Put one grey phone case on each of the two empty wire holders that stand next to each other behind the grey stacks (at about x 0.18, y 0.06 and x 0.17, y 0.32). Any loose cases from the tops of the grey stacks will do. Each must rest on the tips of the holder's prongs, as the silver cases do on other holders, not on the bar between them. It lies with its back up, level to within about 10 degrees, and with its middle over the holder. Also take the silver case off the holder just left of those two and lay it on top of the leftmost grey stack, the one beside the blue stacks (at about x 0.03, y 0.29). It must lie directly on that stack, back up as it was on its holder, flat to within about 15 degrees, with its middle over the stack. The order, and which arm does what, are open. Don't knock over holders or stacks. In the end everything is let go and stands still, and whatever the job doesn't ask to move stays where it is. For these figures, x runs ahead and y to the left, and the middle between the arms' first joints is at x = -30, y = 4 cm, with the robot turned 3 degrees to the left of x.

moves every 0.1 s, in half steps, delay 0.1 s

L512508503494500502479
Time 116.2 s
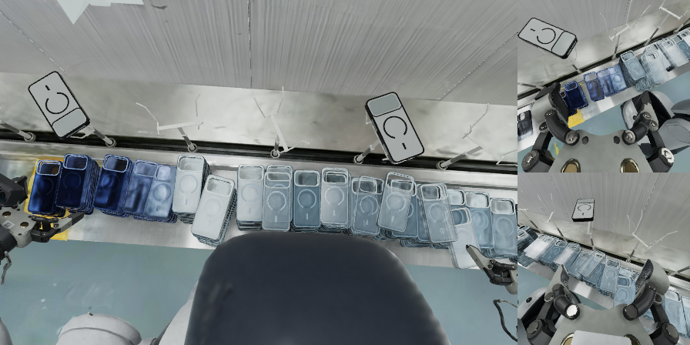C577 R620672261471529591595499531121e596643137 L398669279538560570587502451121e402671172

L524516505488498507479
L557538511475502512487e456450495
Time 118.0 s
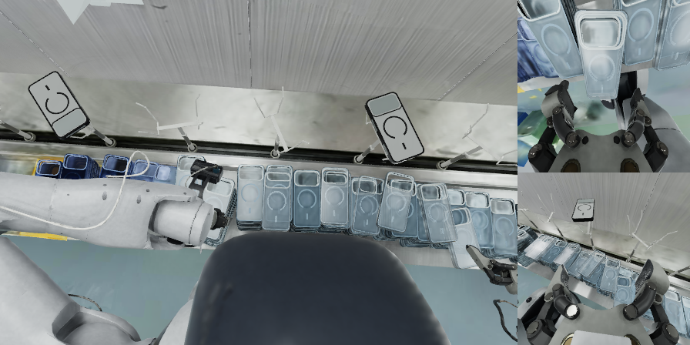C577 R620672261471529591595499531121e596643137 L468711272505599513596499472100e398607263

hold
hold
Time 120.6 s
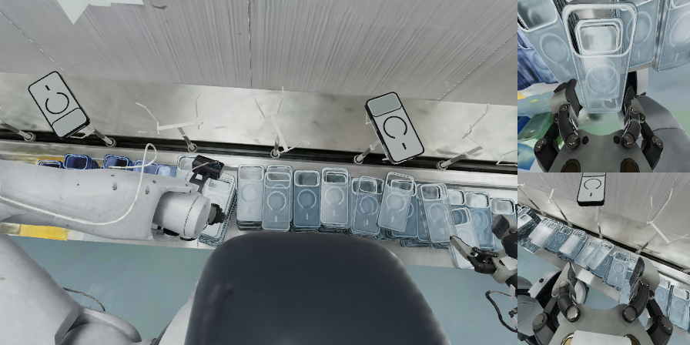C577 R608680266463556574590504543101e608635144 L468708277509599510592495460080e407591261

R379558517451466483500 L468416568508546504490
R377560513453468481500e589506611 L468416568508546502490
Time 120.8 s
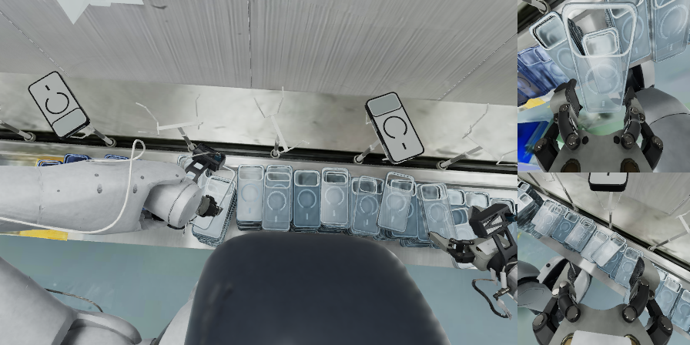C577 R597686268460570559586507550101e618632153 L465700283511599510583496444080e406583255

R370558504455474481500e584524627 L468418568506548502490
R368550506461478480500 L468418570506546500490
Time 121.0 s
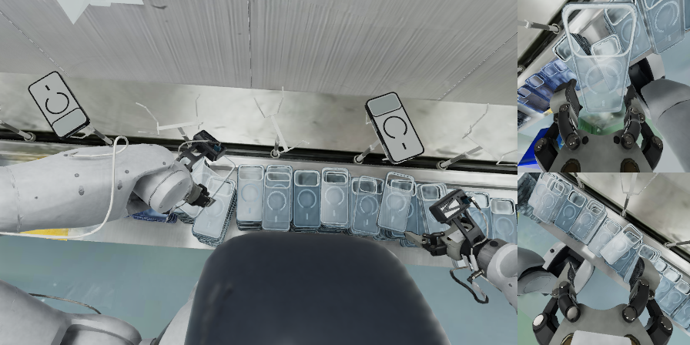C577 R586693268462582542583510555101e626632165 L462692289512599508571497429080e405579249

R362548496463484478500 L466426574504544500490e474500473
R361548490463488476500 L463434580504542500490e477512491
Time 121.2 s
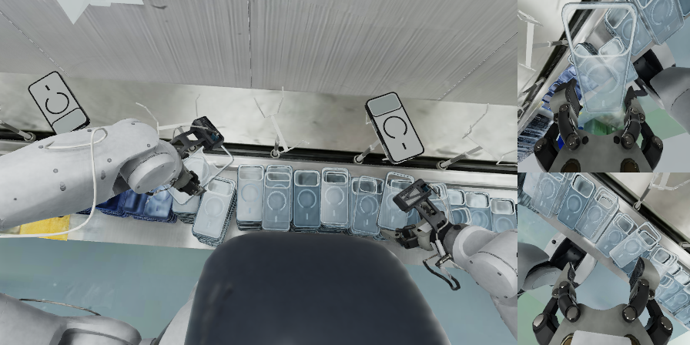C577 R574698269468590530583511555101e632633183 L459684296514599507557498418080e403578246

R355544482467494476500 L461450590502540500490
R357540482471500478500 L457464593500538500490
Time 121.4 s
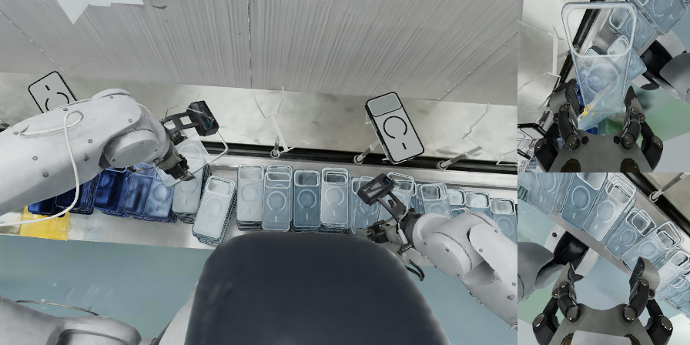C577 R561702268477595519585510552101e634633205 L456678304515599505543498410080e402580247

R353534481475506481500e423468751 L452482597500536502490
R357530486477512481500e381468731 L452494599500534502490
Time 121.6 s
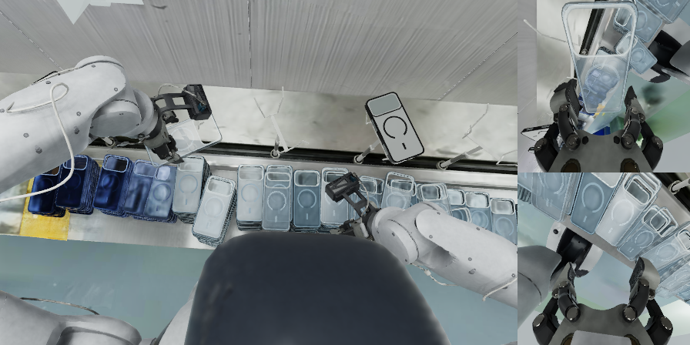C577 R546706266482598509588512546101e628631229 L451676314515599503530498405080e403582250

R368520498485516479500 L459506587498528502490
R358516498489522485500 L464510574498522502490e513546549
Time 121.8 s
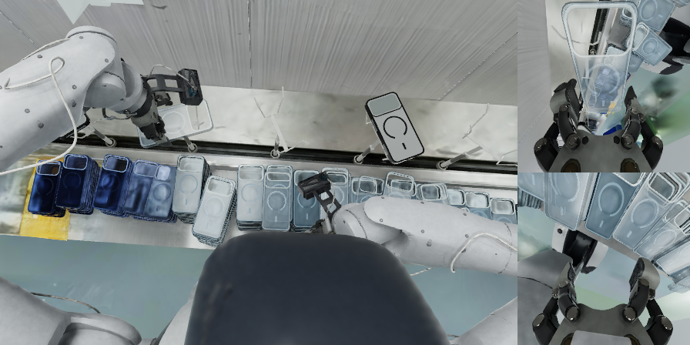C577 R533708264487599503591511541101e617626247 L446675323515599500519498402080e404585255

R362516510493536480500e269360630 L477512549498514500490e504542536
R351518521497546476500e238374602 L490512531498506498490
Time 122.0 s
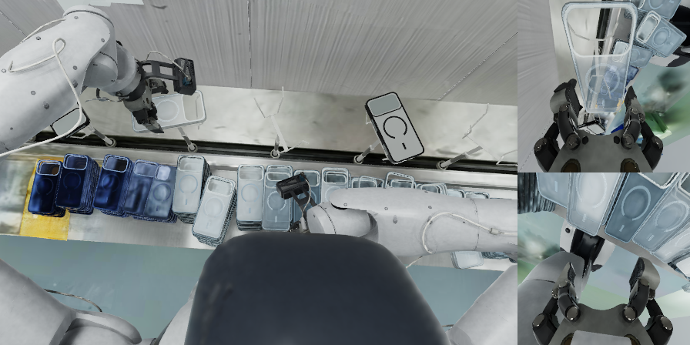C577 R524709263488599499593512535101e604618257 L443676329514599499513497401080e405588259

R333520528501554478500e230406576 L497508512
R317520531505560478500e229438552 L502504504
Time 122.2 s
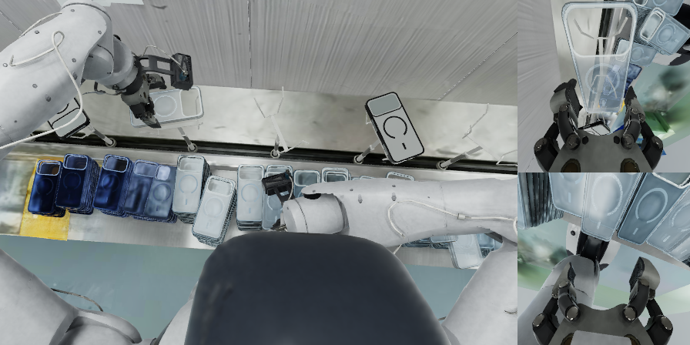C577 R514710265491600497597510524101e589611264 L442677330515599498512497401080e406590260

R306518533509564481500e233460526 L504502500
R300516532513564485500e239472495
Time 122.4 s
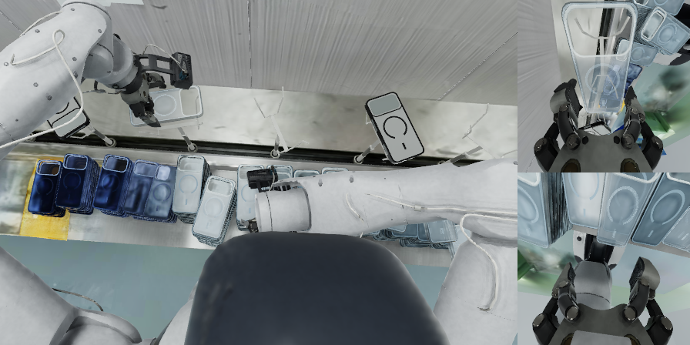C577 R501711267495600499599506509101e572608267 L442677330515599498512497401080e406590260

R307516529517558489500e258482470 Le492512502
R323514528521550491500e285498455 Le490512501
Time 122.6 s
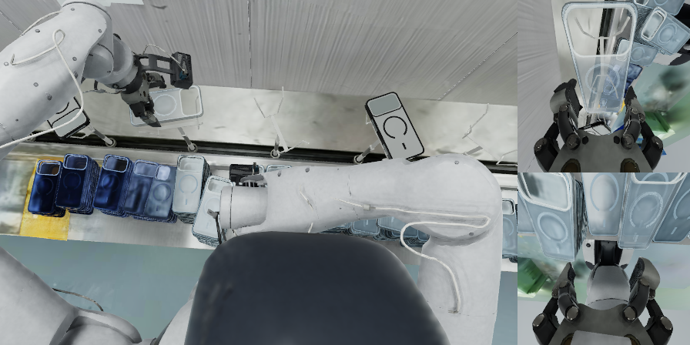C577 R486712270498600502599502490101e553606266 L443677330514599498511497401080e405591261

R375512519522532493500e347510457
R430510510518512495500
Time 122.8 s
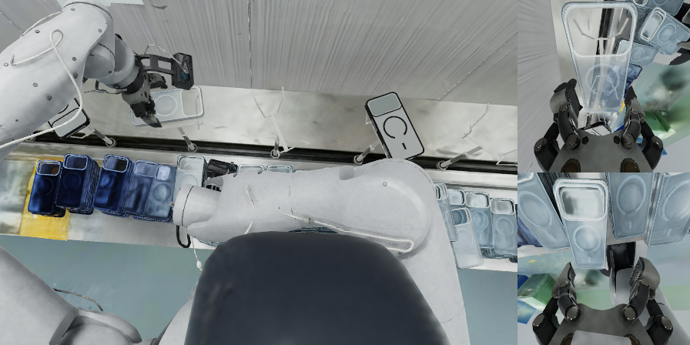C577 R472713272501599510597501476101e538606263 L443677330515599498511496401080e405592261

R476506505508504498500
R490502499
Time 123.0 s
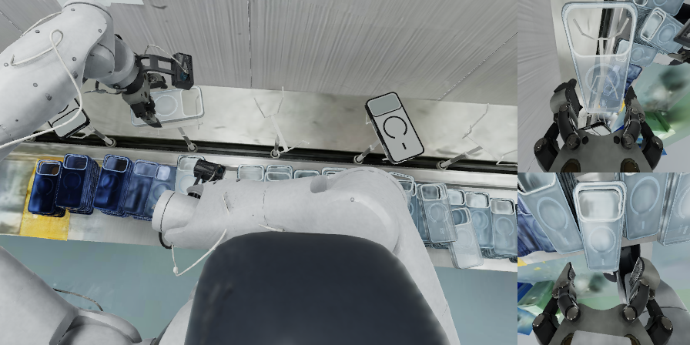C577 R469714273503599514597501474101e533608261 L443677330515599498512496401080e405592261

hold
hold
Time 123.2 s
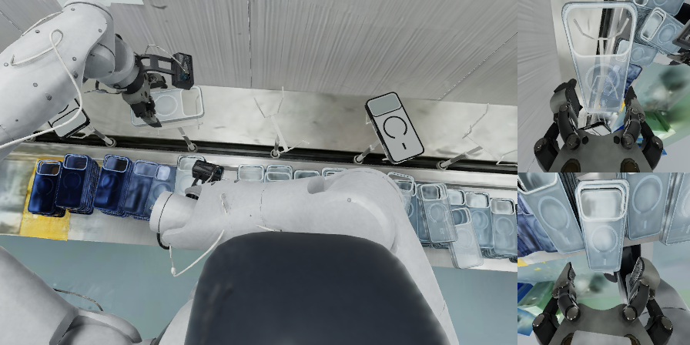C577 R469714273503599514597501474101e533608261 L443677330515599498512496401080e405592261

hold
hold
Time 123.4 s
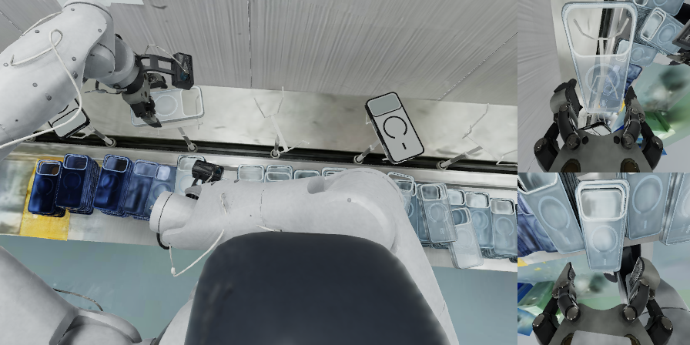C577 R469713273503599514597501474101e533609261 L443677330515599498512496401080e405592261

R502520504494500500500 L498516500500502500490
R504540508488500499500 L496530498
R509546510490502499500 L496534496
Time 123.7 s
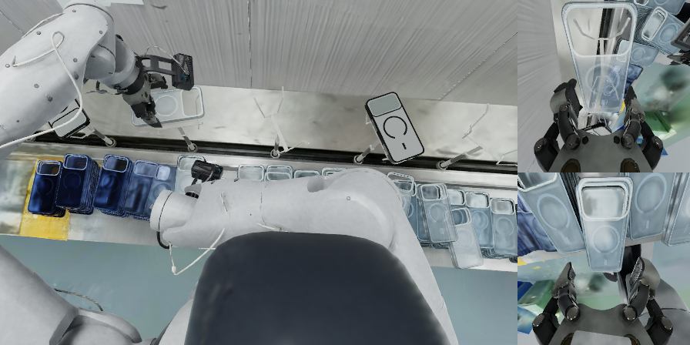C577 R469717274503599510597500475101e533612262 L442680330515599498511497401080e404593261

R506542508494502500500 L498528496
R504530504 L500520498
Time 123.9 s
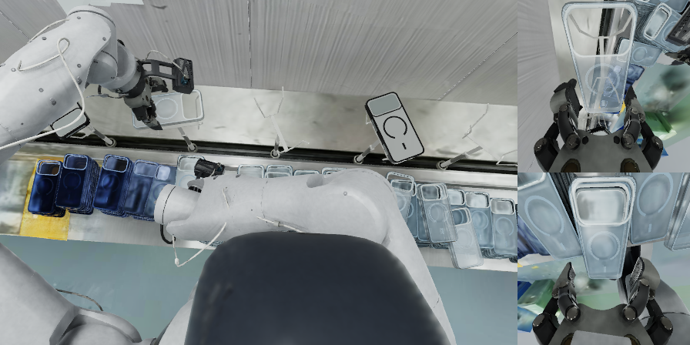C577 R469721274503600508597499475101e533615263 L442683330515599498511497401080e404595262

R504520504 L500516498
R502510504500500500469 L502508500500502500521
